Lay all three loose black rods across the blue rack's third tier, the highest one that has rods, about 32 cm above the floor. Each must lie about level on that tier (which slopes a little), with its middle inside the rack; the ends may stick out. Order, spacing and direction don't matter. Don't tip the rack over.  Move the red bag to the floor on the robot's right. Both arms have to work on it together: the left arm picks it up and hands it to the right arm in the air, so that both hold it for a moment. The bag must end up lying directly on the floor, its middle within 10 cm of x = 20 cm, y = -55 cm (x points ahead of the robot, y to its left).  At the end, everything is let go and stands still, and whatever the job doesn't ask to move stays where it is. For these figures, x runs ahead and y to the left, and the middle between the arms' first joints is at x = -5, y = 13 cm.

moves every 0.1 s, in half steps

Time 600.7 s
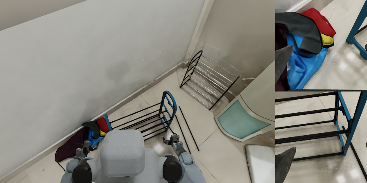C557 R566841354474556578595500531102e597754217 L405847342520560578598496478102e398760203

R516522505
R532544510498498499500
R554574514491494495475
R569588518487492494475
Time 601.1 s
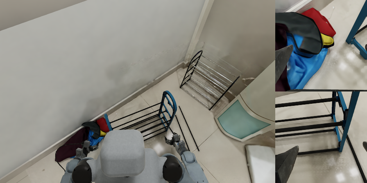C557 R573851356472559575594500535088e600758223 L405847342520560578598496478102e398760203

R589598523482490491460
R599606525478488489461
R601598526478488489460
R595590520478490489467
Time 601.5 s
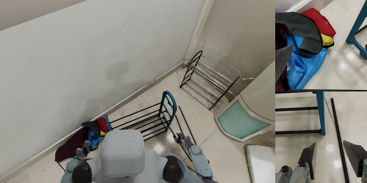C557 R591870361469571563590500544037e607764240 L405847342520560578598496478102e398760203

R576584513484494492480
R557580511490496494491
R531574503493498496500
R516562500
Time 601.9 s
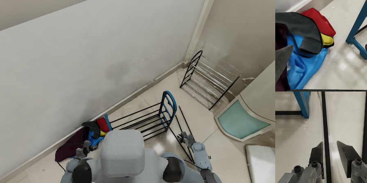C557 R600884363470576558588499547023e607770251 L405847342520560578598496478102e398760203

R505536499
R504514498
hold
hold
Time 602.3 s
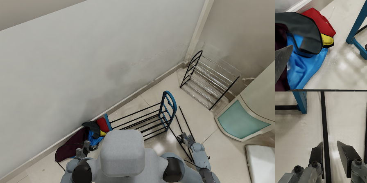C557 R601888363471576557589500546023e606773253 L405847342520560578598496478102e398760203

hold
R498522496
R494542494
R494554491
R499552495
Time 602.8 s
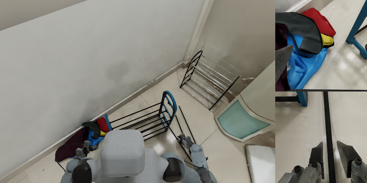C557 R599896362470576557588499547023e603777255 L405847342520560578598496478102e398760203

R504540498
R504532498
R503520499
R501512498
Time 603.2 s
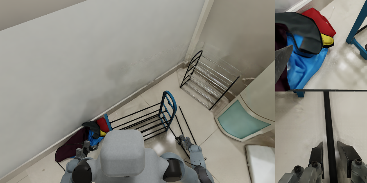C557 R599902362470576557589500546023e600780258 L405847342520560578598496478102e398760203

R501504498499500502477
R501504498499500502477
R500502500500502500488
R498502499498502499491
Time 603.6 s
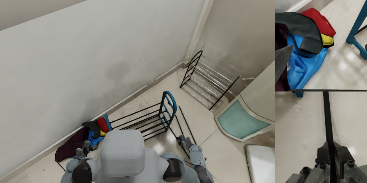C557 R600902362470576557589500546009e600780259 L405847342520560578598496478102e398760203

R499486497498500499491
R499470497500500500491
R508446491
R510432483
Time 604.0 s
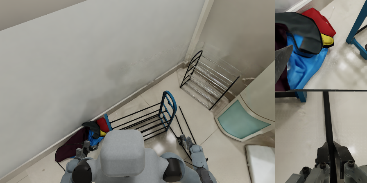C557 R601895359470577557589500546009e603775254 L405847342520560578598496478102e398760203

R513430478
R509432477
R505458489
R499486497
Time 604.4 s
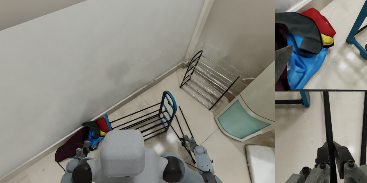C557 R603885356470577557589500546009e608767247 L405847342520560578598496478102e398760203

R498496503
hold
hold
hold
hold
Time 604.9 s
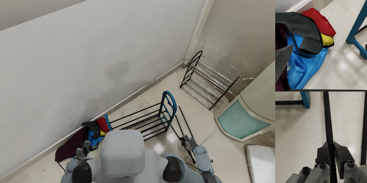C557 R602885356470576557589500546009e608767247 L405847342520560578598496478102e398760203

hold
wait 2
R510474480
R518448462501502503491
R530434434504504505491
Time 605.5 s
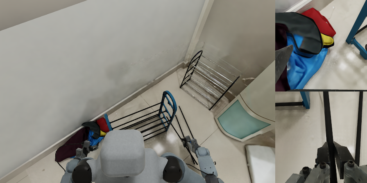C557 R606877351470575559590501544009e610760242 L405847342520560578598496478102e398760203

R535428416506504506491
R538432395504504509491
R539428393507504511491
R535426388506504513491
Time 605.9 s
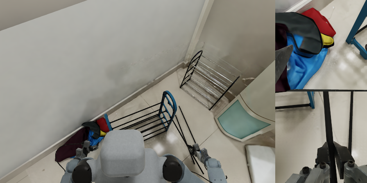C557 R612864334467570563591505542010e611746229 L405847342520560578598496478102e398760203

R527424386505502515491
R501410402504494516491
R480402413503490518491
R446396451501484517491
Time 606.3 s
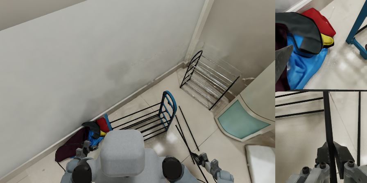C557 R613845314456563564588515545010e607732217 L405847342520560578598496478102e398760203

R421400476499480518491
R396406517497476517491
R391422537493478515491
R385434562493482512491
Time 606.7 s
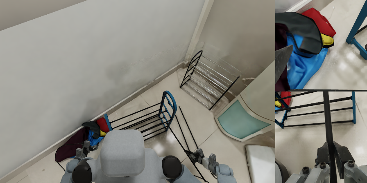C557 R592826316440559554578528556010e608721217 L405847342520560578598496478102e398760203

R388446573489484510491
R391454584489486507491
R395460588488490504491
R394468590489494503491
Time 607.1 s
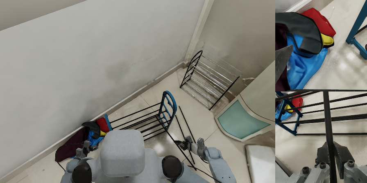C557 R571818333434562543573537557009e616720228 L405847342520560578598496478102e398760203

R393472592491494504491
R391476591491498504491
R395480588490500501491
R389482582493502500491
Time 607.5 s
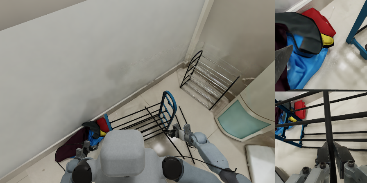C557 R550814353434564540573543553009e624722248 L405847342520560578598496478102e398760203

R388484580496504500491
R383488569497506498491
R383490565498510496491
R389496552498510496491
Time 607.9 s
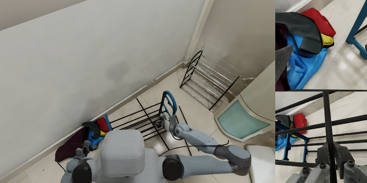C557 R527811370438566544578543546009e627714282 L405847342520560578598496478102e398760203

R396502544499510497491
R411510535499510497491
R420514531501508498491
R438520528501506498491
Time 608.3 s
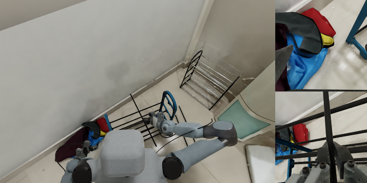C557 R509813378443566548582542539009e619708312 L405847342520560578598496478102e398760203

R456528527501506498491
R477528523
R488526516
R500516512501502498517
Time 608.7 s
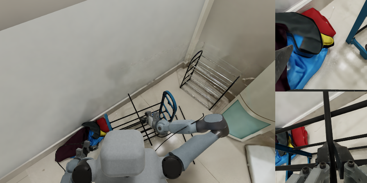C557 R504818381445567550583541538010e613710323 L405847342520560578598496478102e398760203

R501506505501500498517
R501500503500500500514
R502500504
R502500504
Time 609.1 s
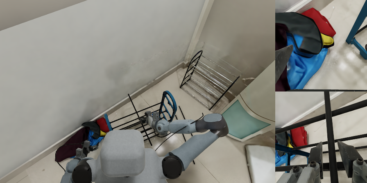C557 R504818381445567550583541538025e613710322 L405847342520560578598496478102e398760203

R502500504
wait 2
R513480494503496499500
R527462486503492499500
R556460473504482498500
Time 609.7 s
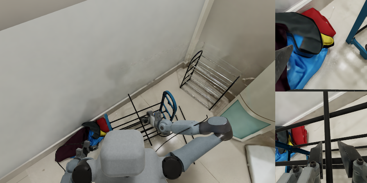C557 R509814379442566548581539543025e617709314 L405847342520560578598496478102e398760203

R578468463505472496500
R608488458506470494500
R623498460510468492500
R631510458510476492500
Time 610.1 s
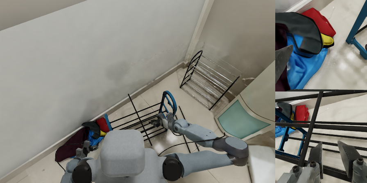C557 R530812369435567536569532565025e627713283 L405847342520560578598496478102e398760203

R627510460511484493500
R624514454511494493500
R621512454512502491500
R619520450512510491500
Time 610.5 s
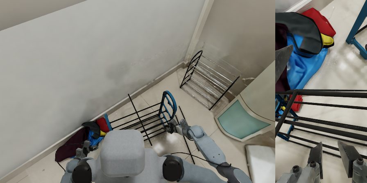C557 R556815358438569538567521571025e624730249 L405847342520560578598496478102e398760203

R618528448515516490500
R614548450515522490500
R611562455515526490500
R604580467513528489500
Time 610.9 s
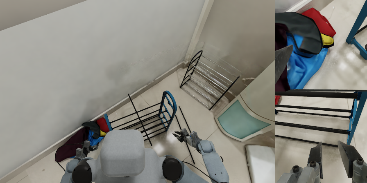C557 R579826349451567555579507561025e614735228 L405847342520560578598496478102e398760203

R599594476511528490500
R590602491508528491500
R588608502507528492500
R583608518501526494500
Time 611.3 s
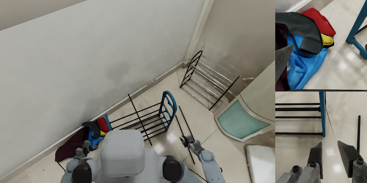C557 R597846348467566568589499545025e610744225 L405847342520560578598496478102e398760203

R587610527497526493500
R582602543491524495500
R577602547488524497500
R568590550488518497500
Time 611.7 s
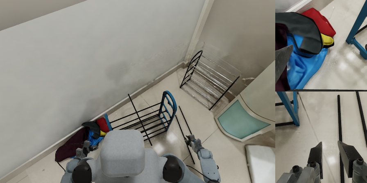C557 R613867356480571567596498529025e609758236 L405847342520560578598496478102e398760203

R559586545487516499500
R545578534489512498500
R531574526491508499500
R518566513495504501500
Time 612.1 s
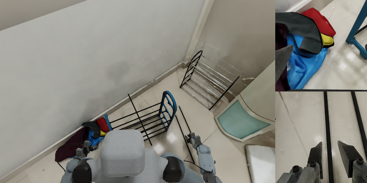C557 R620883362485576563597500523025e607768248 L405847342520560578598496478102e398760203

R514554508
R509532501
R503512499
hold
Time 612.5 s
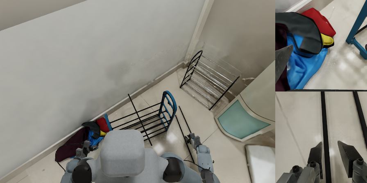C557 R622888363486576563598500522025e605773252 L405847342520560578598496478102e398760203

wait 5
R497520498
R493542496498502499500
R494554491
R499550495
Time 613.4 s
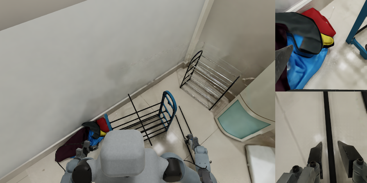C557 R620896362486576563598500522025e602777255 L405847342520560578598496478102e398760203

R504540498
R504532498
R504518498
R502512497
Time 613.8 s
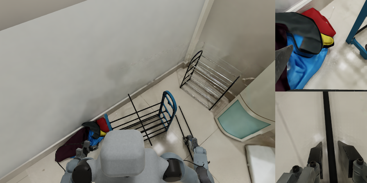C557 R620901362487576563598500521025e600780258 L405847342520560578598496478102e398760203

R501506498500500500474
R498504499499500502474
R498502496499500502485
R499502497500500500491
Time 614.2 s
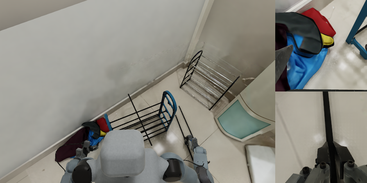C557 R620902363486576563598500521009e600780258 L405847342520560578598496478102e398760203

R499486497500500500491
R500470496500500500491
R505446489
R506430483
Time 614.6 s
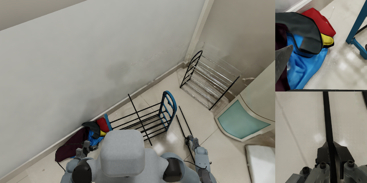C557 R621895360487577563598500521009e603776253 L405847342520560578598496478102e398760203

R504430474
R503430476
R499458486
R498484499
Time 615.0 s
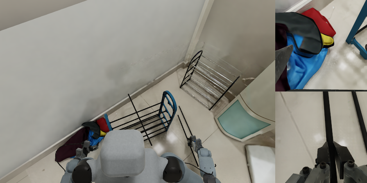C557 R622885356486576563598500521009e607768245 L405847342520560578598496478102e398760203

R496496502
hold
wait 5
R501474482500498500491
R504448463501496503491
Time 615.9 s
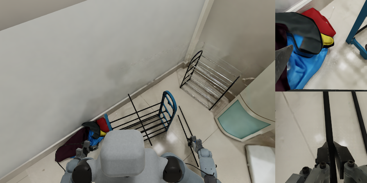C557 R622881353485576563598500522009e608764242 L405847342520560578598496478102e398760203

R503432434502492504491
R495426415506488506491
R491426396506484509491
R489424391506482509491
